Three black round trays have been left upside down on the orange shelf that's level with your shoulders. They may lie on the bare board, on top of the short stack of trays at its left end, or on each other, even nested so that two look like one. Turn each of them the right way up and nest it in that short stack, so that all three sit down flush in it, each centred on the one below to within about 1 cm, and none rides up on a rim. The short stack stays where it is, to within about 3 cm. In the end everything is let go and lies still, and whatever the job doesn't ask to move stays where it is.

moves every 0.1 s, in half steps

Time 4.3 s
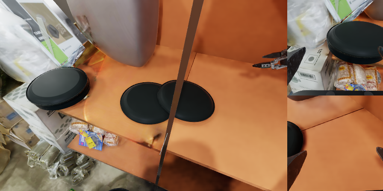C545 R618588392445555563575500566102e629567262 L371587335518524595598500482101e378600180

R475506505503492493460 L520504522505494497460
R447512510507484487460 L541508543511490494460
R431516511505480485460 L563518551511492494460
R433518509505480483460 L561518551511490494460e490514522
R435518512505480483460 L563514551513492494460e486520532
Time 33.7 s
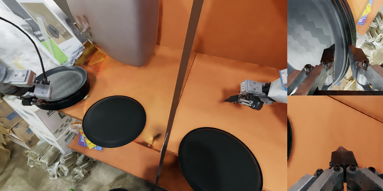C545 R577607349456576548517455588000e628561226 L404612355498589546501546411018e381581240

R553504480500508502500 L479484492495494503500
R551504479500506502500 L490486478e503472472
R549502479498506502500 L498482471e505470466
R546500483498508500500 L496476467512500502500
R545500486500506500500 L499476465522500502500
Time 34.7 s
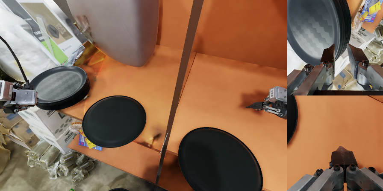C545 R594607342459576551524455586000e629565216 L403602344496579561503561421018e378578220

R511502496e491490494 L500498488506500501500
R511502496498502500500e489488494 L500496488508500502500e498502471
R513504496 L498494487508500500500e498502467
R511504496 L499496485506500499500
R509502496 L498496487506500499500
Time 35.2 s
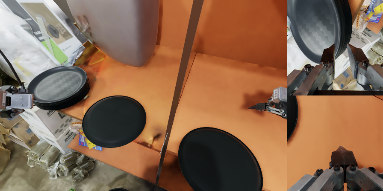C545 R596607342459576551525456586000e628564215 L403600341497574567503567426018e377580214

R511500496500502500500 L500496488506500501500
R509502498 L502498492
R504502499
Re494492497 Le503492493
Re494492497 Le503494493
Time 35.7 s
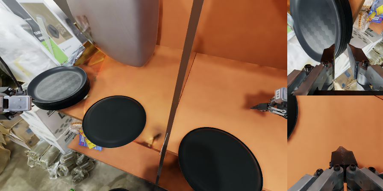C545 R597607341459576551525455586000e628564214 L403599340497573569503569427018e376582212

L498504498
L500504500
L500504500
L500504500
L498504500
L498504500
L498504500
L500504500
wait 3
L513514494501504484524
L527524489504510468524
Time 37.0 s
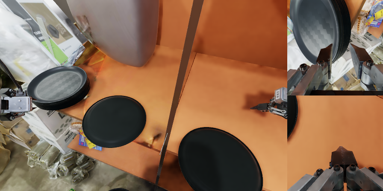C545 R597607341459576551525456586000e627564214 L405601339504572569506569428032e375584210

L525528487505510464516
L529526487503510464500
L531526486503510462500
L527526487505510462500
L529528487505510464500
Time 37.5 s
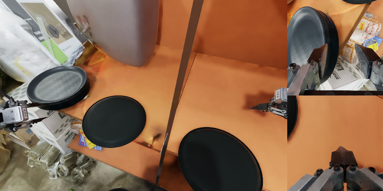C545 R597607341459576551525456586000e627564214 L413607336534563570523567429041e372600204

L529528487503510464500
L529528485503510464500
L527530487503510464500
L529530485501510464500
L527530487501508464500
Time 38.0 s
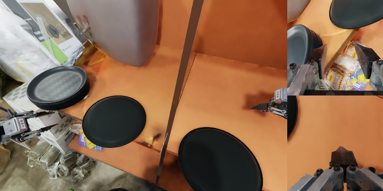C545 R597607341459576551525456586000e627564214 L421612333559545567537559428041e371611198

L527530487501508464500
L527532487499510463500
L525530487497510463500
L521528488497508463500
L519528487495506462500
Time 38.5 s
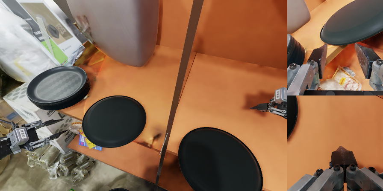C545 R597607341459576551525456586000e627564214 L429617329576521561548544424041e372617195

L521528488493506462500
L520526490493506464500
L518526489491506464500
L519524487489508463500
L519526487488508465500
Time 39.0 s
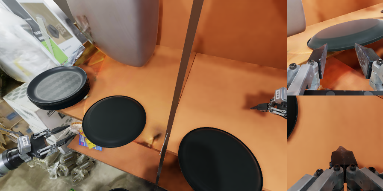C545 R597607341459576551525456586000e627564214 L434621326583497555554521419041e372616195

L516524489486508467500
L516524489484508466500
L516522491484508466500
L516522489484508466500
L516522489482508468500
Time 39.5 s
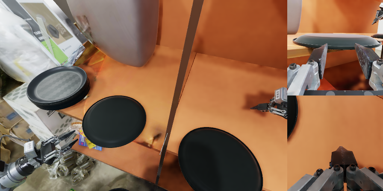C545 R597607341459576551525456586000e627564214 L438624323583476551551493414041e371612201

L516520489482508468500
L516516489482508468500
L514518489480508468500e498504520
L514516489479508469500e499508516
L514512489479510469500
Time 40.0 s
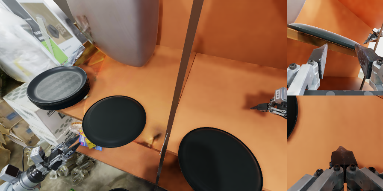C545 R597607341459576551525456586000e627564214 L440627321577462551540468414041e370611206

L514508489479510469500
L512510490478510469500
L510510490478510469500
L512510490478510469500
L512510488478510469500
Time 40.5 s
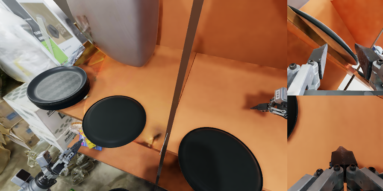C545 R597607341459576551525456586000e627564214 L442629319568450553518441421041e370611212

L512510488477510471500e500514502
L512508490477510471500e500516498
L508504489478508469500
L509506487480508468500
L511506488479510469500
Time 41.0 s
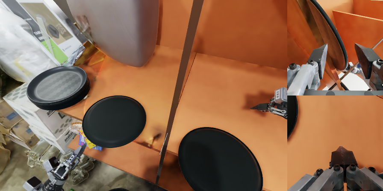C545 R597607341459576551525456586000e627564214 L444630317559444558496426433041e370613213

L514510491478512469500
L510506490478510469500
L512508488478510469500e500518490
L510506490478508469500e501522486
L503504494487504481500
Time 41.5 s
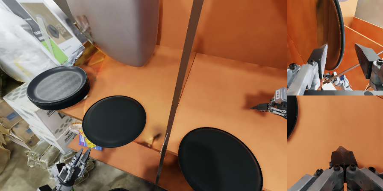C545 R597607341459576551525456586000e627564214 L447632315548441565468419451041e370616213

L503500496
hold
hold
hold
L508488512
L516478523
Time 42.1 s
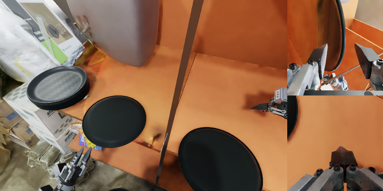C545 R597607341459576551525456586000e627564214 L447632316547441566466419452041e370617214

L523470527
L523468529
L523468529e501510506
L523468527e501514504
L511482514500500500460
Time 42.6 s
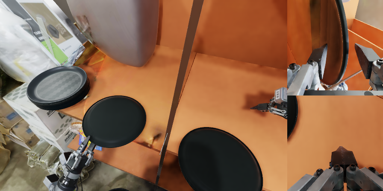C545 R597607341459576551525456586000e627564214 L453625323547441566466419452035e370618217

L504494503500500500460
L500500500500500500471
L500500500500500500491
L500504500498500500494
L500504500498500500494
L500504500500500500494
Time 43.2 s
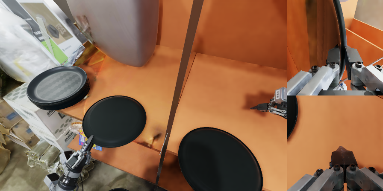C545 R597607341459576551525456586000e627564214 L453624324547441565466420451007e370618217

L500504500
L500506502
L500504502
L500504500
L500504500
L500504500
L500504500
L500504500
L500504500
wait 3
L499476504510500512494
L497448506522500523494
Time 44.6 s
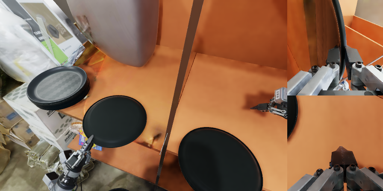C545 R597607341459576551525456586000e627564214 L454622324551441563470420449007e370617217

L493426507529500528494
L491418506531500527494
L489414506534500525494
L491416504533502527494
L487420506533500527494
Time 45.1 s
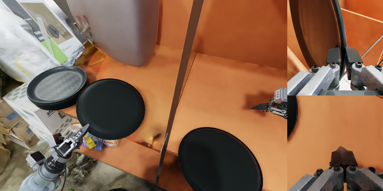C545 R597607341459576551525456586000e627564214 L453606325567443547489429430007e370614213

L484420507531498527494
L484424507531496527494e501500496
L480424506531496527494e500500498
L474432509529494528494
L471434511529492528494
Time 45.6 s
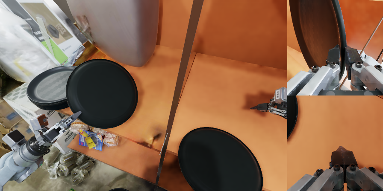C545 R597607341459576551525456586000e627564214 L449592328580452537507447416007e370613213

L469436510529492528494
L471440511527492528494
L469442510527490528494
L467446510527488530494
L463450511525486529494
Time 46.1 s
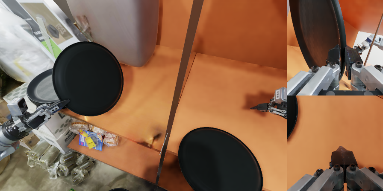C545 R597607341459576551525456586000e627564214 L442583331587469537528470409007e370610214

L461450513525486527494
L463456513523486527494
L465458512523486529494
L467460512521486531494
L467460512521488531494
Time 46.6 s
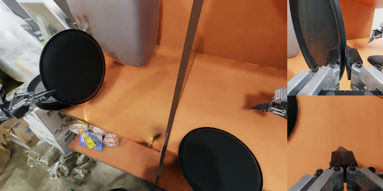C545 R597607341459576551525456586000e627564214 L432577336588487545545495411007e370607214

L469464510518488532494
L469468510516486532494
L472470509516486532494
L476474510516488532494
L478476510514488533494
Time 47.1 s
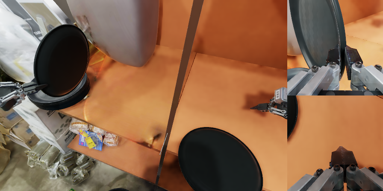C545 R597607341459576551525456586000e627564214 L424576341582508556554520418007e370604215

L478480508512486533494
L480480506510486533494
L484486507510488534494
L488488508508490534494
L488492508508490534494
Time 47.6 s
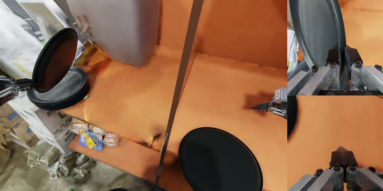C545 R597607341459576551525456586000e627564214 L418577344569527567555540427007e371601215

L488496510507490536494e502492509
L488502510505490536494e502492509
L492506509505492536494
L490510508505492536494
L490514510503492535494
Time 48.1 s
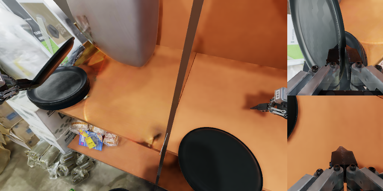C545 R597607341459576551525456586000e627564214 L411583349547546575545561435007e371598217

L489518512501494537494
L492524511501494537494
L492526511501496537494
L492532511499496538494
L493534513499496538494
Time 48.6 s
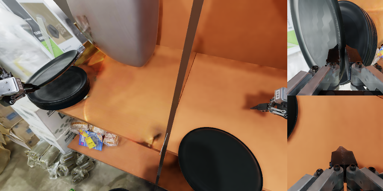C545 R597607341459576551525456586000e627564214 L405593353523559577527572436007e372594218

L496532511499498535494
L496526509499498528494
L498518508499498524494
L504504503501500515494
L504502503500500510494
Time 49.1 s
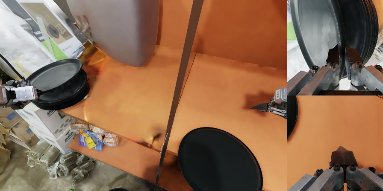C545 R597607341459576551525456586000e627564214 L403601355508564577513575436007e373592220

L497502504502500513494
L501504504500500512494
L501502504500500512494
L501502504502500513494
L502502502502500511494
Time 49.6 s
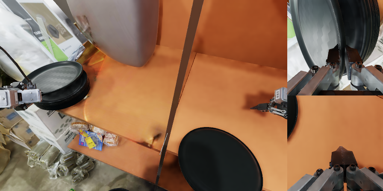C545 R597607341459576551525456586000e627564214 L401604356501565576507576435007e373592221

L502500502500500508494
L502496502
L504492501
L504490499
L504490499
L504488499
L504488501
L504488501
L502488498
L502488498
L502488498
L502488500
L502488500
L502490500
L502492500
L502492500
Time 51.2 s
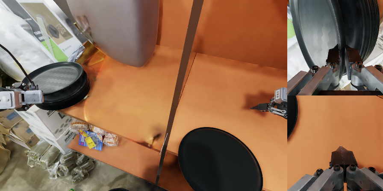C545 R597607341459576551525456586000e627564214 L401605357498565576505576435007e373591221

L502494500
L502494500
L502494500
L502494500
hold
hold
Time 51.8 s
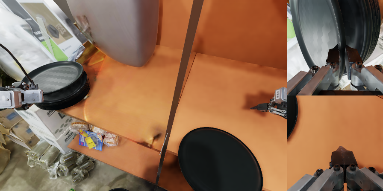C545 R597607341459576551525456586000e627564214 L402604357498565576504576436007e373591221

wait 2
L502508498502500502494
L502514498
L503522496499500504494
L500526498
L502526498501500504494
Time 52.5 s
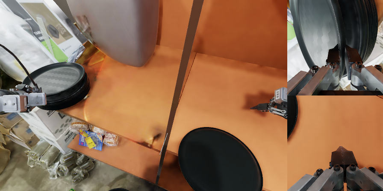C545 R597607341459576551525456586000e627564214 L402606357497564577502577436007e373592221

L500526498
L503526496500500502494
L502524498501500504494
L500516498502500502514
L500512498498500500512
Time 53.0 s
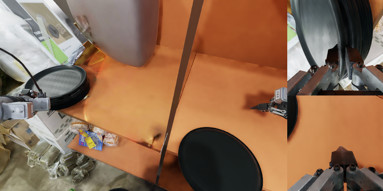C545 R597607341459576551525456586000e627564214 L403610356495562578499578438012e373594219

L498506500498500500509
L498506500
L500506498
L500506498
L500506498
L501502494
L500500490
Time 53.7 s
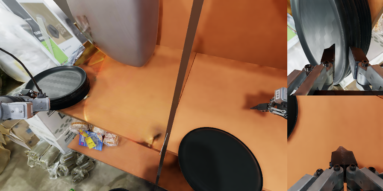C545 R597607341459576551525456586000e627564214 L403610356495563578499578437018e373593220

L500494488
L498492487
L499496494484500499500
L498502500468500498500
L498496510464498497500
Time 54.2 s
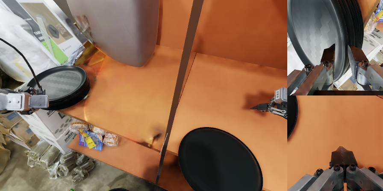C545 R597607341459576551525456586000e627564214 L404610354496572570498570428018e374589223

L492498511464496497500
L490498508464498497500
L490500508464498497500
L489496502480496498500e538444526
L493492495e521456488
